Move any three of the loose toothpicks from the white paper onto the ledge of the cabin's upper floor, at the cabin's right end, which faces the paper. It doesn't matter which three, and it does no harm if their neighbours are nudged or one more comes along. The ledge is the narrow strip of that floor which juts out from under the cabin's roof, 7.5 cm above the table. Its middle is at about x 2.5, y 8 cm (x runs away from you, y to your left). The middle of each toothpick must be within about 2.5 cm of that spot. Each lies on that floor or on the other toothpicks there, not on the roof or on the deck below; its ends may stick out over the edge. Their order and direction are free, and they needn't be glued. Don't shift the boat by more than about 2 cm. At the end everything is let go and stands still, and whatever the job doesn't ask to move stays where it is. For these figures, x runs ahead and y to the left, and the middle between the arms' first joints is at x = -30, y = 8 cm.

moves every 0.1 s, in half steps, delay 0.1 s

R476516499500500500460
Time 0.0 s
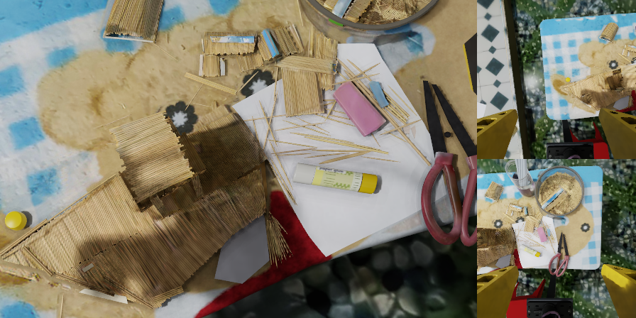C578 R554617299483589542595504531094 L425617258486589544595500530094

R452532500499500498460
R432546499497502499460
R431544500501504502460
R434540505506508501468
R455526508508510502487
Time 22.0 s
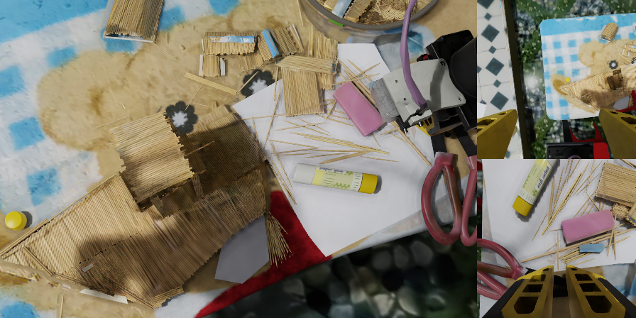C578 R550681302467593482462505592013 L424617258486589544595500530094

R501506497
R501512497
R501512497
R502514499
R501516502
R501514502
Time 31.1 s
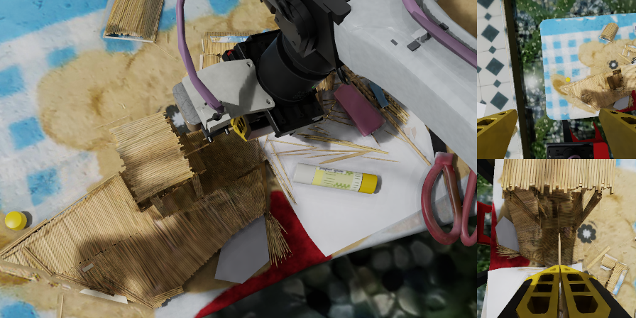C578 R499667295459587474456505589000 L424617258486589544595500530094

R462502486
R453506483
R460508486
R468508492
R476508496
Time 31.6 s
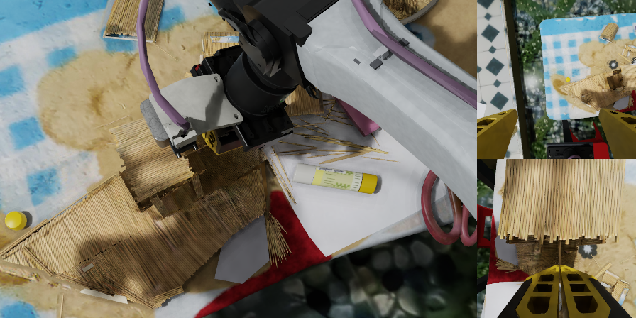C578 R491667291459587473454505588000 L424617258486589544595500530094

R478508500
R487506502
R492504503
R499502506503504501509
R502502506503502501509
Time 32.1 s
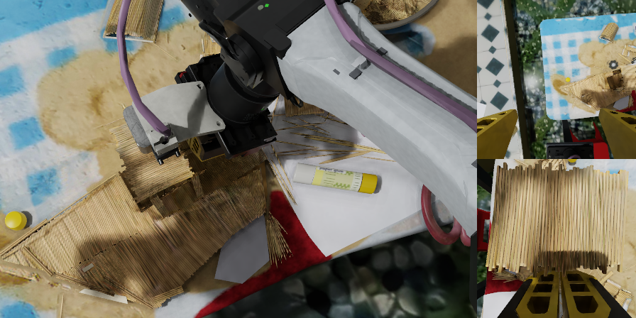C578 R488669290459587473455506589001 L424617258486589544595500530094

R503502505502502499507
R504502502
R506502501
R504502502
R509498503
R512494507
R530488516
R547484524
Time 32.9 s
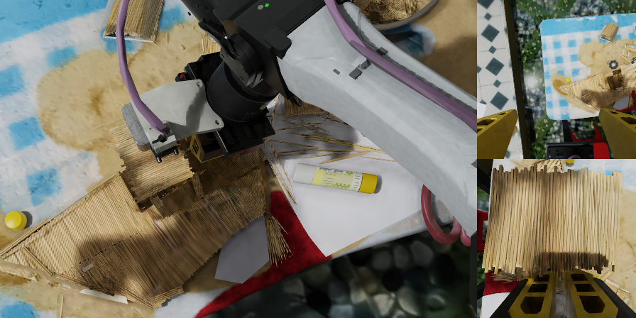C578 R487668290458587474456505589006 L424617258486589544595500530094

R572486527503506498507
R589486523502512496507
R593486511504514495500
R599486498507516496500
R600488492508518495500
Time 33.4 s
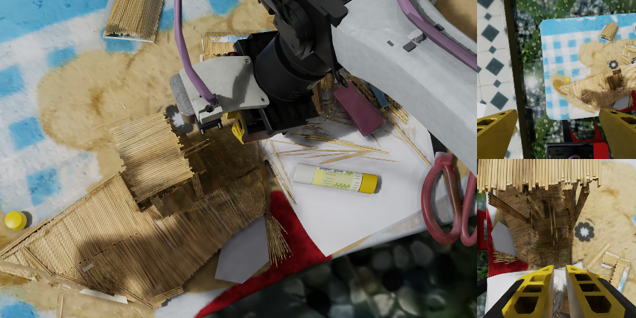C578 R500668296457587476464507593013 L424617258486589544595500530094

R600494492508520495500
R599502495510522493500
R599508495511522491500
R597512492510520489500
R595516493511522491500
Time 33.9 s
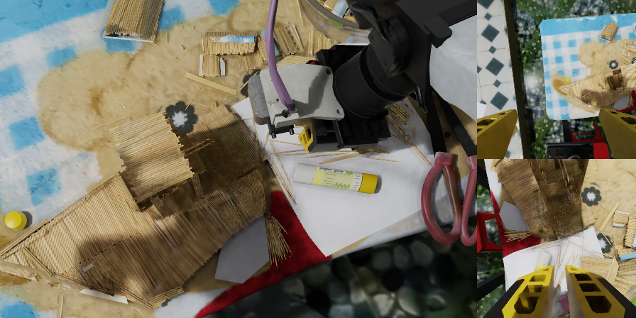C578 R518668293456588483480508598013 L424617258486589544595500530094

R597520492511522491500
R595524488510522489500
R565514493509514492500
R553520494508512490500
R549524494508514490500
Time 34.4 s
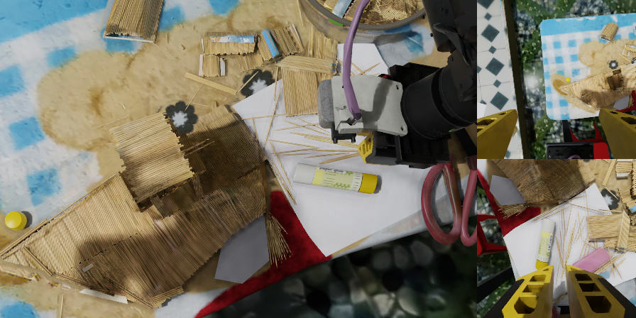C578 R533672292457590491496508600013 L424617258486589544595500530094

R553530489508516490500
R549524492508516490500
R543518496508514490500
R535514499506512491500
R528510496505510492500
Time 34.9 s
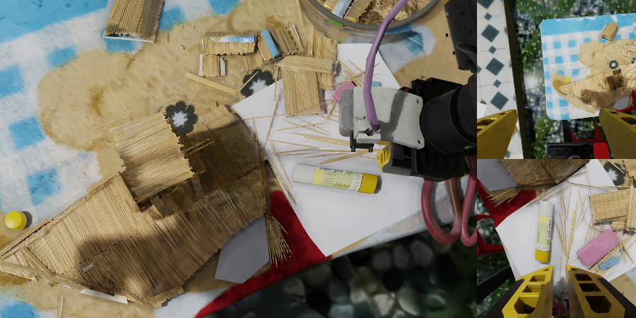C578 R539677290459591495504507600013 L424617258486589544595500530094

R523512495505510492500
R520514494505510492500
R522516493505512492500
R523518495505512492500
R521514496505512492500
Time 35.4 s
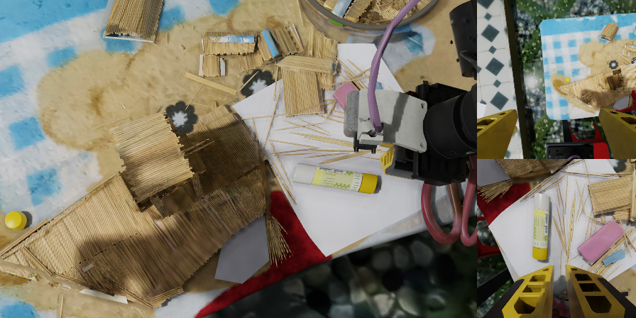C578 R540679290459591497509507599013 L424617258486589544595500530094

R519508497505508492500
R518504498506506494500
R517502496506504494500
R516502495503504493500
R517500494503504493500
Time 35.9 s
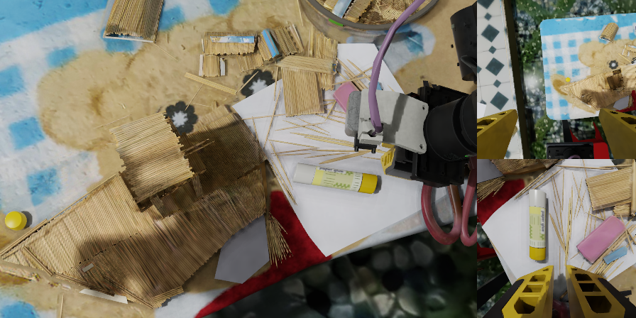C578 R541681290460592499512506599013 L424617258486589544595500530094

R517500494503504493500
R516500492503502493500
R514500493503502493500
R514500493503502493500
R516500495503502493500
R517500494503504493500
R517500494503504493500
R514500493503502493500
R514500493503502493500
R514500493504502495500
R517500494504502495500
R514500493503502493500
R514500493503502493500
R514500493503502493500
R517500494504502495500
R517500494504502495500
R514500493503502493500
R514500493503502493500
R514500493504502495500
R514500493504502495500
R518506491504502495500
R520510490503502493500
R522512490503502493500
R522514490504502495500
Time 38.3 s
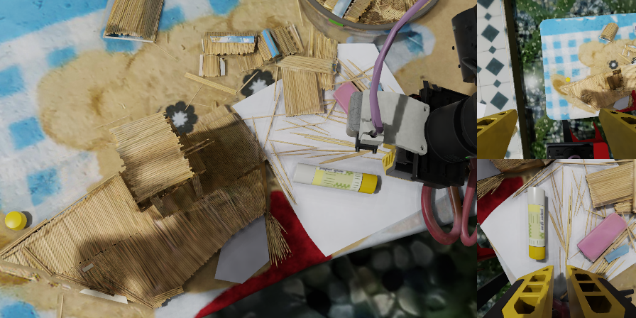C578 R541681290460592500513506599013 L424617258486589544595500530094

R523516492504500495500
R521516491503500493500
R517518494504498495500
R516522492503498493500
R516524487501498494500
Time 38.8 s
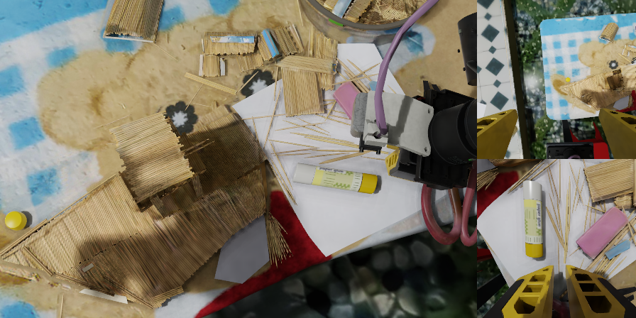C578 R542683290460592501515505599013 L424617258486589544595500530094

R517526489501498494500
R517528489501498494500
R515528490500498493500
R515528490500498493500
R513528491501498494500
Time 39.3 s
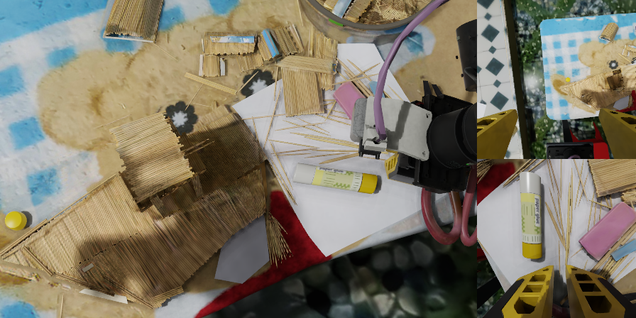C578 R543686290460592501514505599013 L424617258486589544595500530094

R515528490501500494500
R514528488500498493500
R514528488500498493500
R515528490500498493500
R517530489500500493500
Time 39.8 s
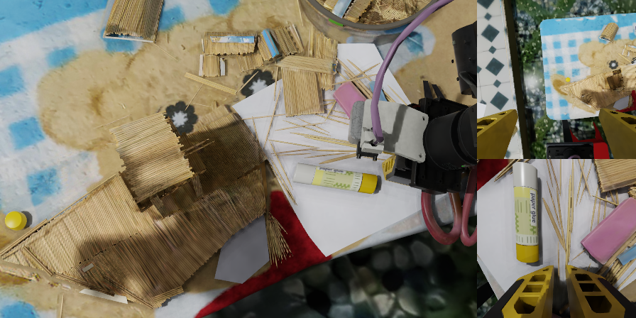C578 R543689290460592502514505599013 L424617258486589544595500530094

R500500500500500500500
hold
R503500501
hold
hold
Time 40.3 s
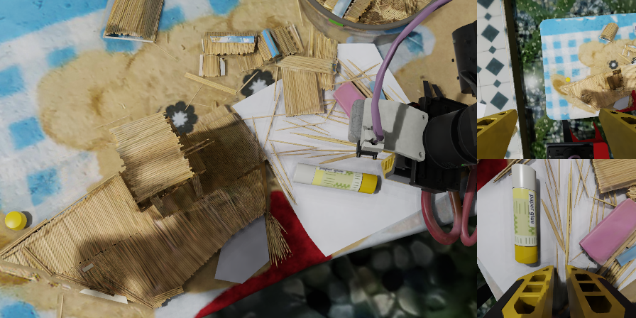C578 R543689291459591502515504599013 L424617258486589544595500530094

R504500499
R504500499
R504494499
R504488499
R504484499
R508486495
R512490490
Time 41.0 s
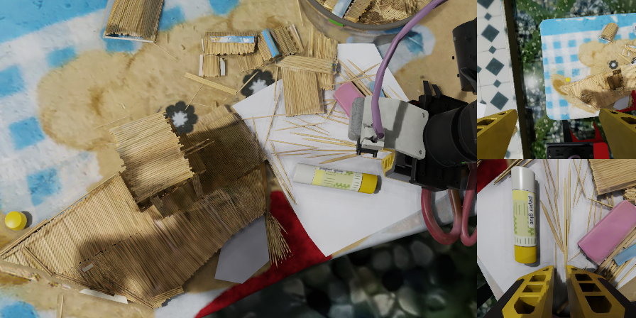C578 R542688291459591502515505599013 L424617258486589544595500530094

R516492485
R518492484
R516498485
R512508482
R508514483
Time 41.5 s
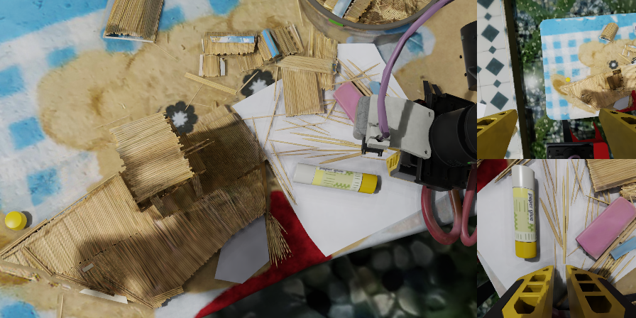C578 R544687291459591502515504599013 L424617258486589544595500530094

R507516486
R507518488
R507522488
R507524488
R507526488
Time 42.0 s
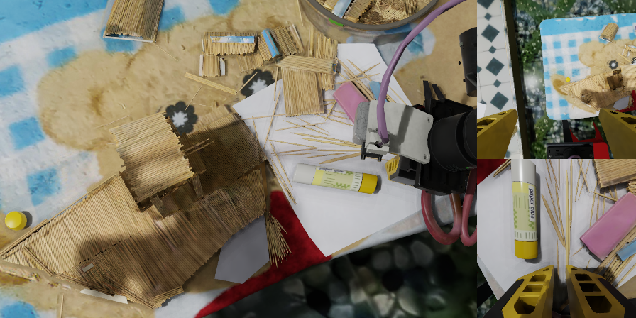C578 R544689290459591503515504599013 L424617258486589544595500530094

R500500500500500500500
hold
R502500499
hold
hold
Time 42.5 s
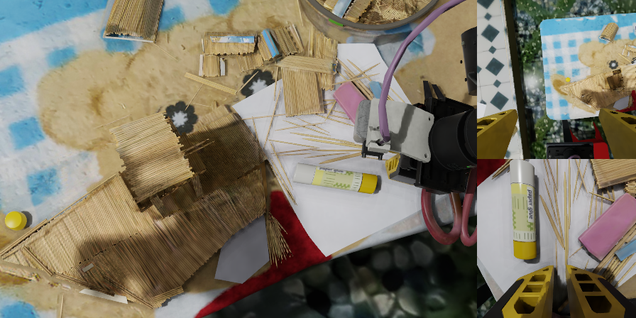C578 R544689291458591503515504599013 L424617258486589544595500530094

hold
R503502501
R503506501
R503506501502500499495
R503504498499500498495
R503504498499500498495
R504504495499500498495
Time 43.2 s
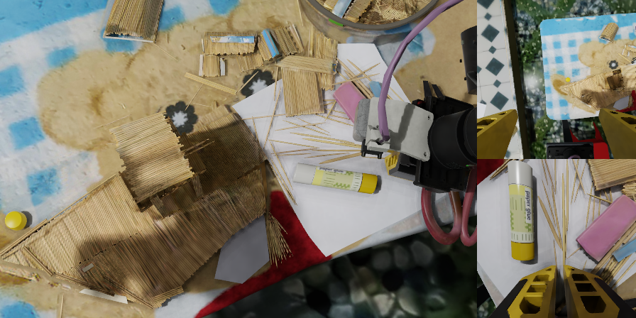C578 R544689291458591504515503599007 L424617258486589544595500530094

R504504495499500498495
R504504495
R504504495
R504504495
R499480496499496498506
R497456495498492501500
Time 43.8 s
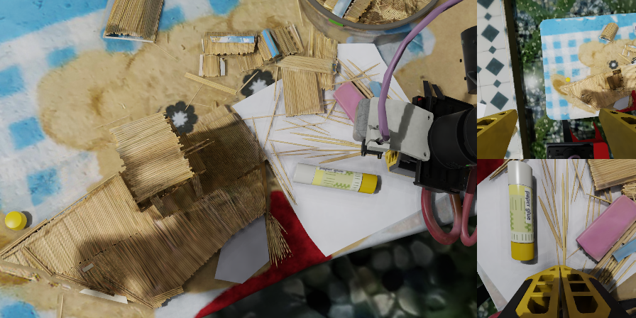C578 R544689291458591504515503599000 L424617258486589544595500530094

R477432498499476503500
R461412502502462506500
R437416498501456509500
R426428489497456509500
R434450479494462509500
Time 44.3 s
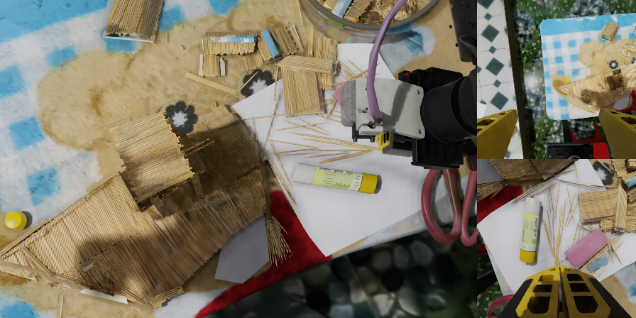C578 R537677295457590499499501600000 L424617258486589544595500530094

R432466480490466507500
R428474485490470507500
R424474490493472507500
R419476493493474507500
R418478496494474506500
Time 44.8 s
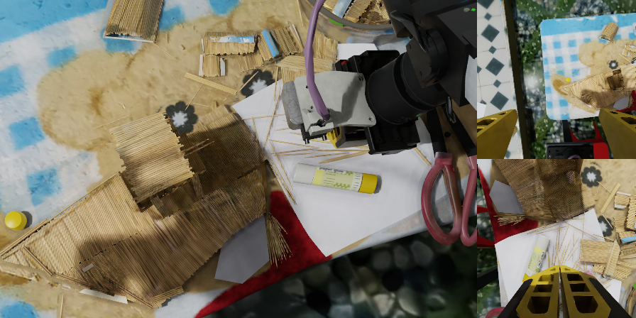C578 R522671295456589487477503597000 L424617258486589544595500530094

R422482498494476506500
R426486496494480506500
R436490494493484504500
R445490496493488504500
R453492497493490504500
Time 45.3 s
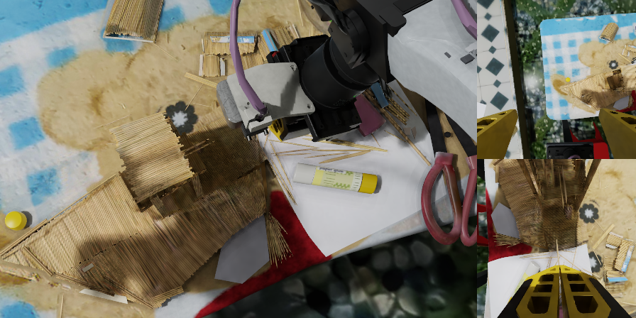C578 R507669296456588480463503593000 L424617258486589544595500530094

R462492496493492504500
R475492495495496503500
R478492493495496503500
R481492493494496502500
R476492496494496502500
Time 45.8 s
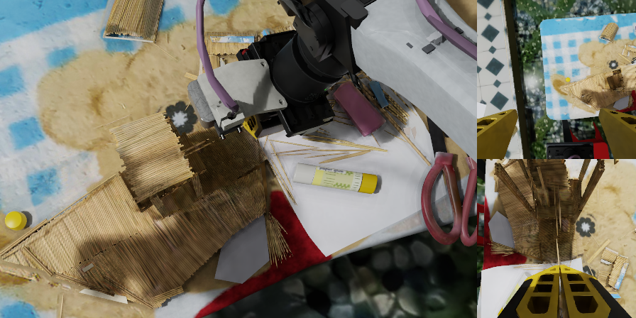C578 R501669296457587477458503591000 L424617258486589544595500530094

R476494496494496502500
R478496493494496502500
R481496493494498502500
R486496493
R490494495
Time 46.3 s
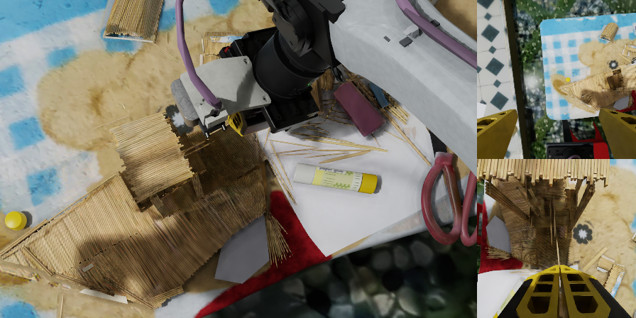C578 R498669297457587476456503590000 L424617258486589544595500530094

R494494494
R495494496
R494494494
R494494494
R494494494
R494496494
R494494494
R497496495
R497496495
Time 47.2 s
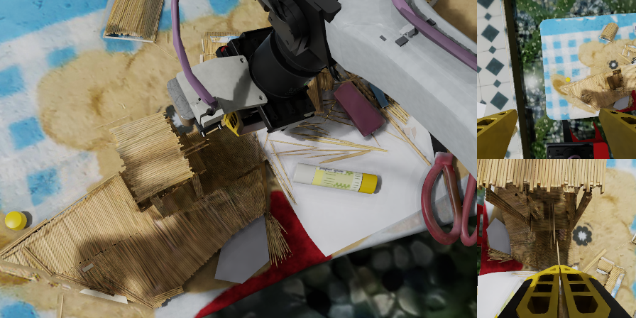C578 R497669297457587475456504590000 L424617258486589544595500530094

R498498497
R498498497
R498498497
R498498497
R498498497
R498498497
R498498497
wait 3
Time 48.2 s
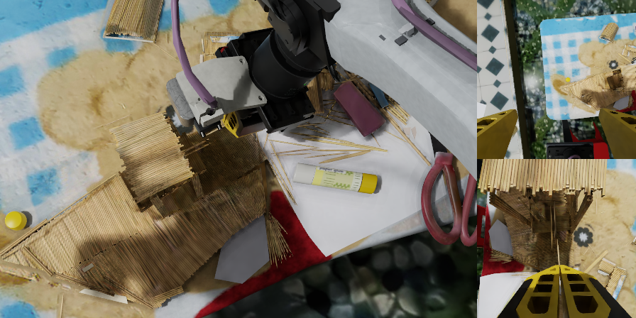C578 R497668296456586474456505590000 L424617258486589544595500530094

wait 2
R491500497
R483500492
R469502485
R459504481
R462504489
R468506495
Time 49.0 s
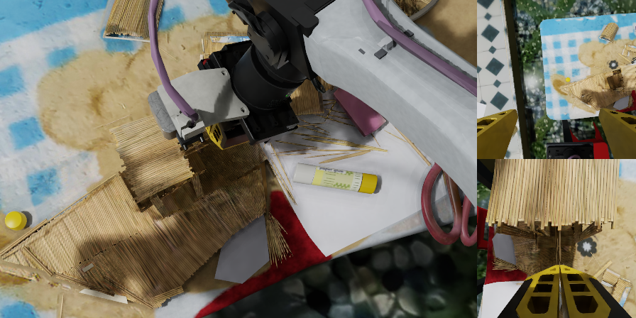C578 R492669292457586472455506589000 L424617258486589544595500530094

R478504503
R479504504504504502500
R484504505
R490504507
R495502508506502501514
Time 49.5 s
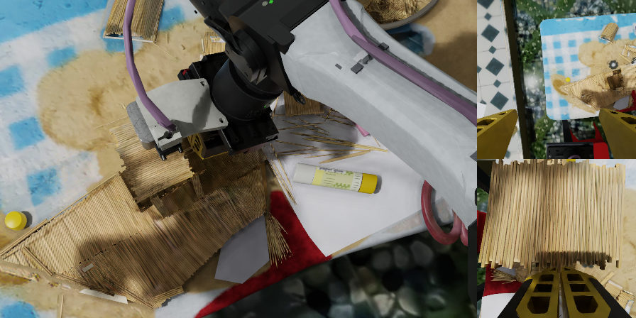C578 R488669290457586472455507589000 L424617258486589544595500530094

R498502508506500501509
R498502508506500501505
R500502507
R500502507
R500502507
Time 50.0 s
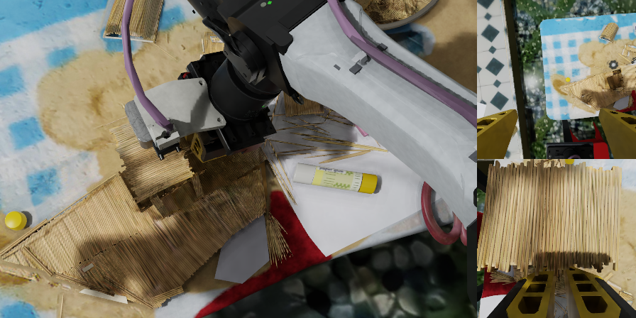C578 R487669291456586473456506589009 L424617258486589544595500530094

R500504507
R503500508
R507494510
R525488520
R542482528
R551476534504500499540
R550474532506498501540
R541472523506496501540
R533476514504494502540
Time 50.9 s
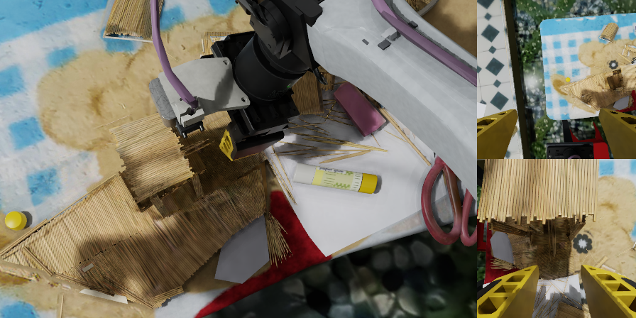C578 R494667296456586473458507590052 L424617258486589544595500530094

R528476510504494502537
R520480506504494502518
R519480507504496502505
R520482509
R521480510504498502500
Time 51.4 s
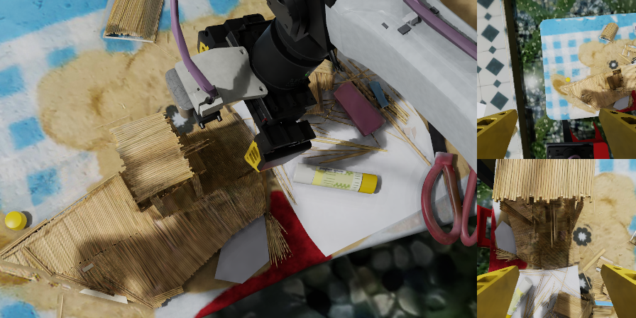C578 R497665297457586472456507590093 L424617258486589544595500530094

R522480512505498504500
R518482510504498502500
R513484506504496502500
R509484503507496503500
R508488502506496501500
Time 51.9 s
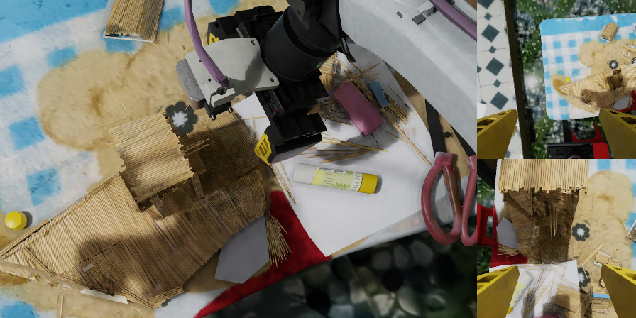C578 R499664298457586472456507590093 L424617258486589544595500530094

R508490502
R508490502
R507490503
R508490505
R507490503
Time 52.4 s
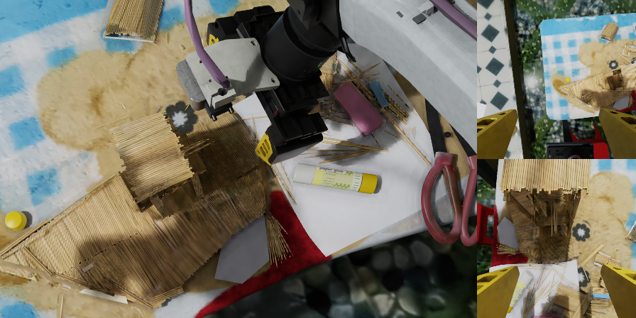C578 R500664298457586472456507589093 L424617258486589544595500530094

R507490503
R508490505
R507490503
R507490503
R506490506
R507490503
R507490503
R505490504
R505490504
R507490503
R507490503
R507492503
R507490503
R507490503
R508490505
R508490505
R505490504
R505490504
R505490504
R505490504
R505490504
R505490504
R505492504
R504492502
R504492502
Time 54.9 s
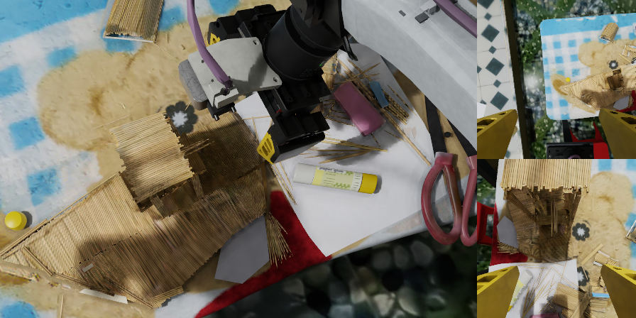C578 R500663299457586472455506589093 L424617258486589544595500530094

R503494501
R503496501
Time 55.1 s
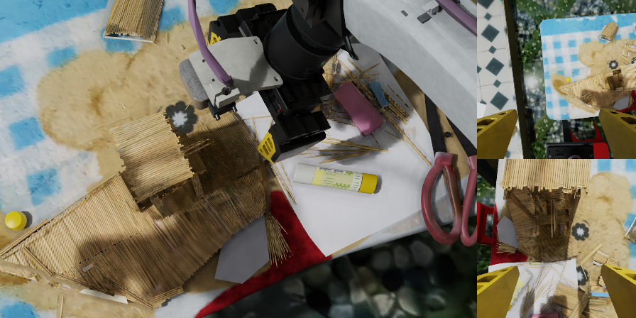C578 R500663299457586472455506589093 L424617258486589544595500530094

done
